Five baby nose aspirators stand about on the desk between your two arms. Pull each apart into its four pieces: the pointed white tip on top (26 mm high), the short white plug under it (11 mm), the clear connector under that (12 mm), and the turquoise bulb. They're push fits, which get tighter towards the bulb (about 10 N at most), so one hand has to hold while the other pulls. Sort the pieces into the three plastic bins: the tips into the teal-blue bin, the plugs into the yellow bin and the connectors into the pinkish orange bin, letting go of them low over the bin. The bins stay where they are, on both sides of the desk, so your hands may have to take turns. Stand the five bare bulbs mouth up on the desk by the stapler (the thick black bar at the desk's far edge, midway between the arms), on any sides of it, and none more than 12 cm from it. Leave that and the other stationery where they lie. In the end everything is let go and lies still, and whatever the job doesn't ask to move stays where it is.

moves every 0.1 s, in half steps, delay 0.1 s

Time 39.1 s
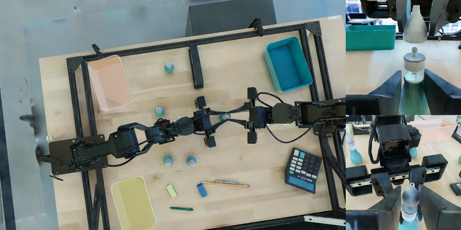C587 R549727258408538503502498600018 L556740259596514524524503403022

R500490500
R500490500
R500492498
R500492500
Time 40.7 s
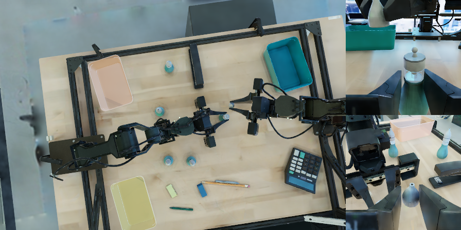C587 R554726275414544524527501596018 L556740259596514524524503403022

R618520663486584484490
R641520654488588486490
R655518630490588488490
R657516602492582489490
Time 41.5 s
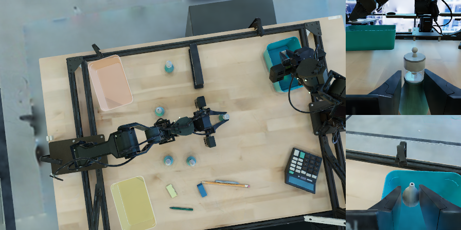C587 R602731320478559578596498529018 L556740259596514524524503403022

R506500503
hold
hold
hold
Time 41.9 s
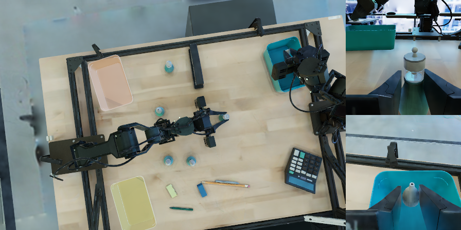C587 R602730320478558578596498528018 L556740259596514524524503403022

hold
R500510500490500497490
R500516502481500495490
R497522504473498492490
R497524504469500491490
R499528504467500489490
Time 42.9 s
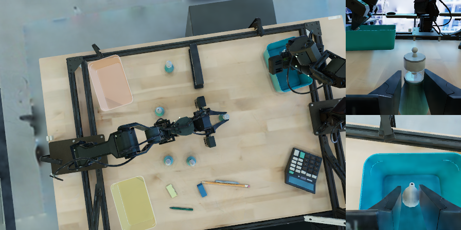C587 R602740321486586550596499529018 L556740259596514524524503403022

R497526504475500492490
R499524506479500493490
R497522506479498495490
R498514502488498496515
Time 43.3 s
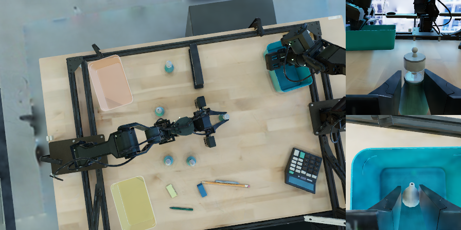C587 R601745322491593536596498529018 L556740259596514524524503403022

R500506502496500499515
R500492498508500501513
R503482496518502505500
R503476494523500507500
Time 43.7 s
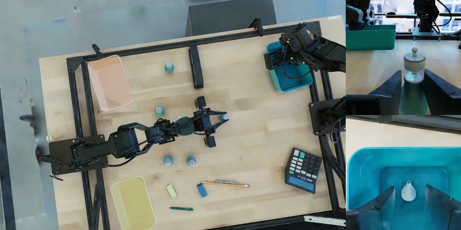C587 R601743321489591540596498529033 L556740259596514524524503403022

R501474496525500508500
R501472496527500508500
R501472494529500508500
R503470494533502511506
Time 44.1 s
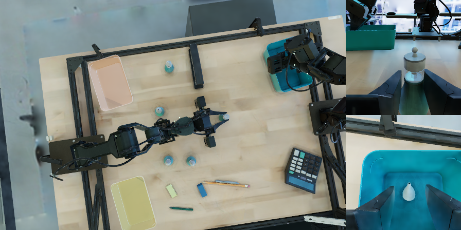C587 R602738320484580557596498529034 L556740259596514524524503403022

R503472496535502511506
R503472496533498511506
R501470494531492511500
R499470492527482510500
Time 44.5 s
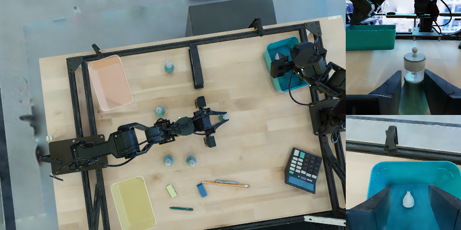C587 R602732320476564573595498532041 L556740259596514524524503403022

R499474490523476507500
R501476490516468504500
R500476488512464504500
R498480488508462503505
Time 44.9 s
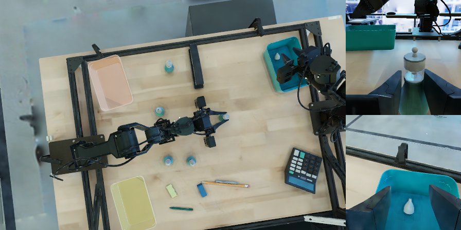C587 R602728317460556573587498550041 L556740259596514524524503403022

R498484486506464501505
R499490494504480501500
R499496496502492500500
hold
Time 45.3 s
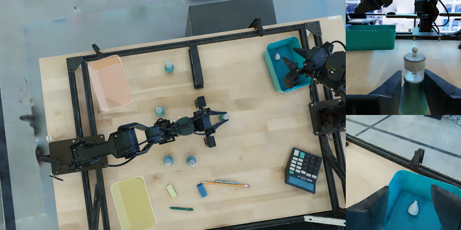C587 R602726315448553567578498563046 L556740259596514524524503403022

hold
hold
hold
R490502497500496500500
R467506489500488500500
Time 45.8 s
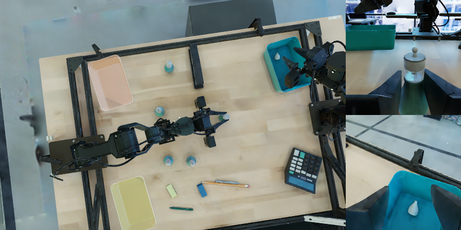C587 R601726315448553566578498563046 L556740259596514524524503403022

R435512472500474500500
R406516454502462502500
R389524431500454502500
R383532404500448500500
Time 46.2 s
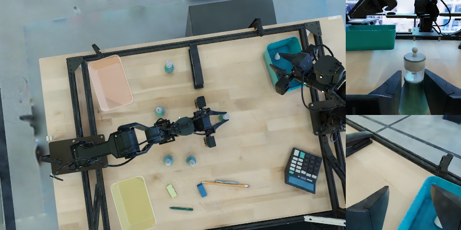C587 R585729305433553552560498580046 L556740259596514524524503403022

R386538382502444500500
R399542364502444502500
R418542357500446502500
R440542358500450502500
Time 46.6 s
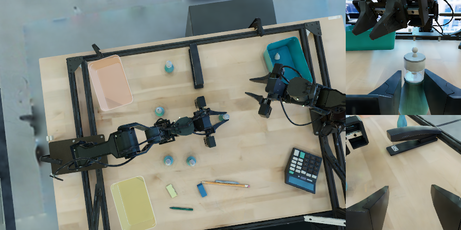C587 R566737279418552522525498597046 L556740259596514524524503403022

R460536375500456502500
R478528400500466502500
R493520440500480500500
R498508475500494500500
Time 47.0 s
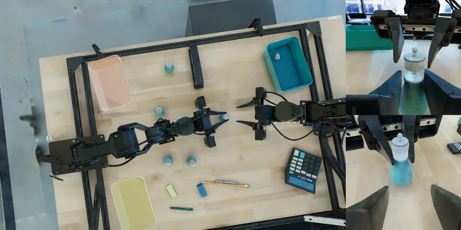C587 R562743258414551502501498600046 L556740259596514524524503403022

R501502496
hold
hold
hold
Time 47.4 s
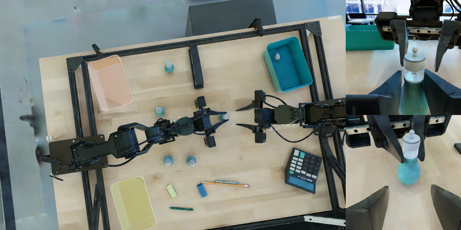C587 R562743258414551502501498600046 L556740259596514524524503403022

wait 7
R492506501
R488512498500498502500
R482514497499498506500
R482514499501500506500
R488508500
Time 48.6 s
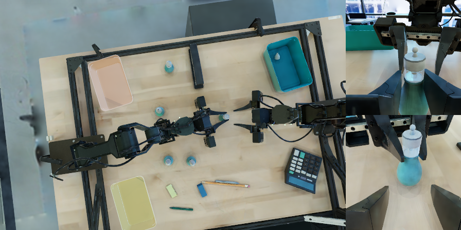C587 R559746258413549502501498600046 L556740259596514524524503403022

R488506500
R486508500500500502500
R486506500
R486506500499500504500
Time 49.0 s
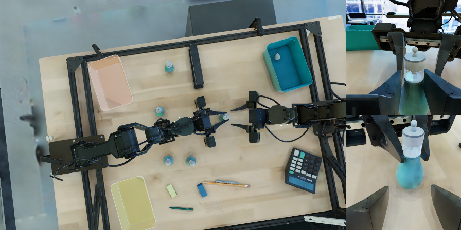C587 R557748258412548502501498600046 L556740259596514524524503403022

R486506500
R486502498
R490502499
R490502499
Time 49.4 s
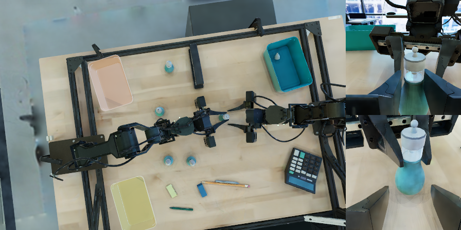C587 R555749258412547502501498600046 L556740259596514524524503403022

R490502499
R490500501
R490502501
R492502501
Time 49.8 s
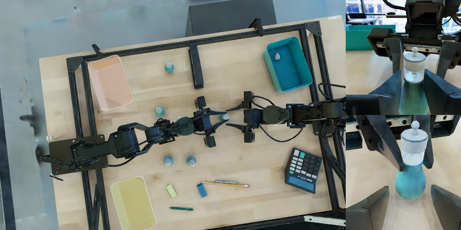C587 R553749258412547502501498600046 L556740259596514524524503403022

R494502499
R492500499
R492500499
R490500499
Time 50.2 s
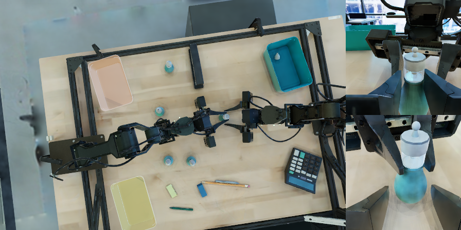C587 R552749258412547502501498600046 L556740259596514524524503403022

R492500499
R492500501
R492500499
R490500499
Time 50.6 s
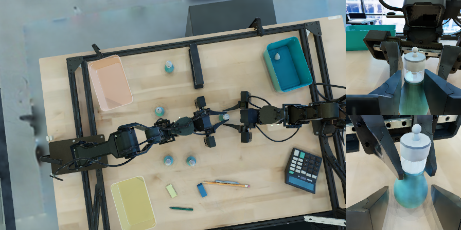C587 R550749258412547502501498600046 L556740259596514524524503403022

R492500499500500502469
R494500499500500502469
R498500500500500500481
R498498500500498500485
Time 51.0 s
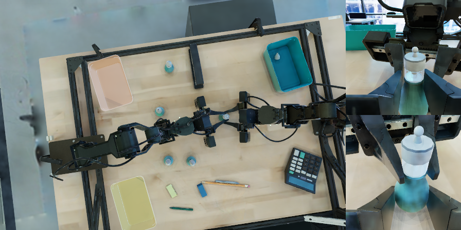C587 R549750258412547502501498600030 L556740260596515524524503403022

R498498500500500500486
R498498500502500500487
R498498498500500502487
hold
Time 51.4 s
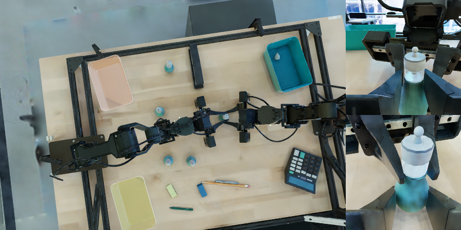C587 R549750258412547502501498600029 L556740260596515524524503403022

hold
hold
hold
L500498500500500500514
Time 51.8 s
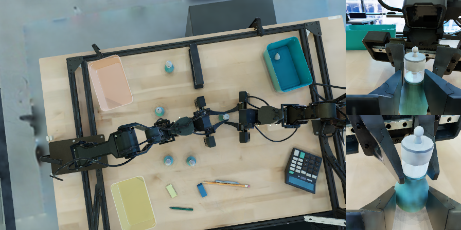C587 R549750258412547502501498600028 L556740260596515524524503403022

L500498500500500500509
L500490502500500500506
L500484500
L498480500
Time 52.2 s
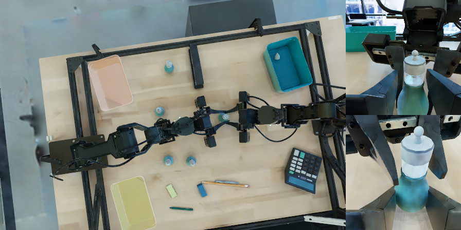C587 R549749258411546502501498600028 L556738260596514524524503403030

L498480500
L498484500
L498488500
L498492500500500502478
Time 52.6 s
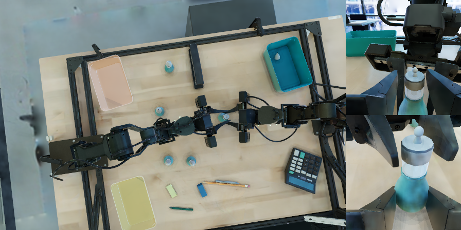C587 R549749258411546502501498600028 L556734260596514524524503403030

L498498498500500502478
L500500498500500500488
L498504500500500500489
L498502500500500500490
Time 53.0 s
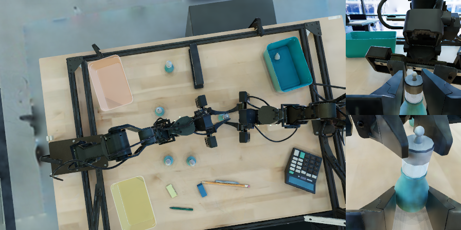C587 R549749258411546502501498600028 L556733260596514524524503403019

L500502500500500502489
L498494500
L500484498
L500478500
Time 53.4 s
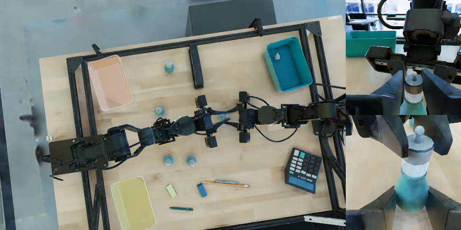C587 R549749258411546502501498600028 L556733260596516524524503403019

L500472500
L498470500
L500474498
L500486500
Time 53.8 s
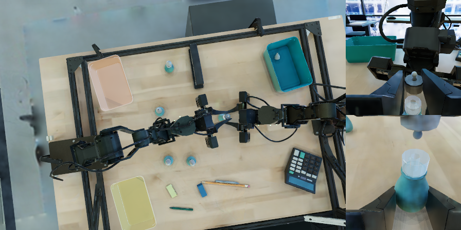C587 R549749258411546502501498600028 L556727260596515524524503403019

L500494500
hold
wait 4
L488500486499506504490
L476500474499512508490
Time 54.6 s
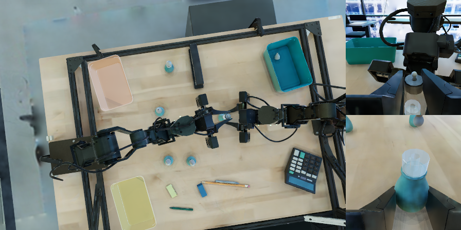C587 R549749258411546502501498600028 L555726259596515523523503403019

L461498460498518512490
L452496453498522516490
L447496450499524518490
L447500450499526518490
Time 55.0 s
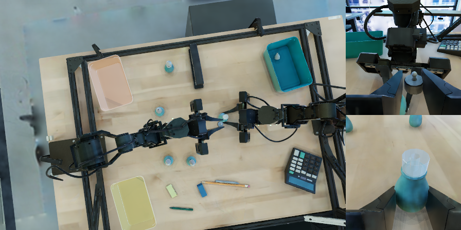C587 R549749258411546502501498600028 L544725248596527506506503400019

L449496448502526516490
L449498448501524518490
L449496446501524518490
L447498448501524518490
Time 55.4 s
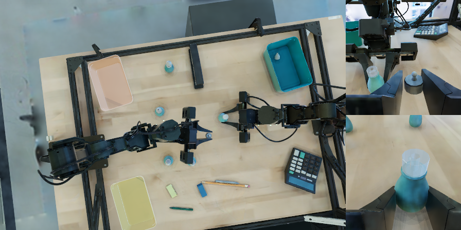C587 R549749258411546502501498600028 L535725238593537493491503400019

L447498450502524516490
L447498450504524517490
L447500450506524517490
L444502451505524519490
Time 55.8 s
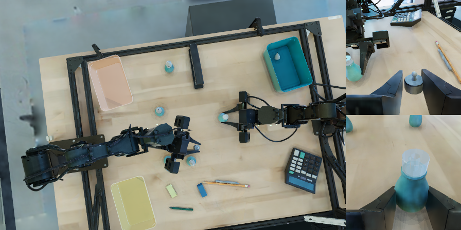C587 R549749258411546502501498600028 L523724228585548478473503404019

L444500451506524517490
L444502451506524517490
L444502453506524515490
L444504455508524515490
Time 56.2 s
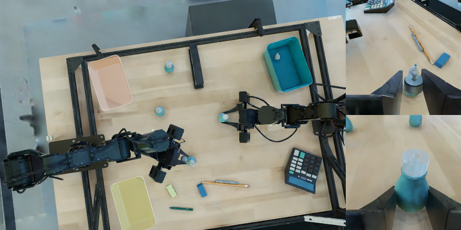C587 R549749258411546502501498600028 L511724218574558467457503410019

L444506457510524516490
L444506457510526516490
L441508459510524516490
L441508459510524514490
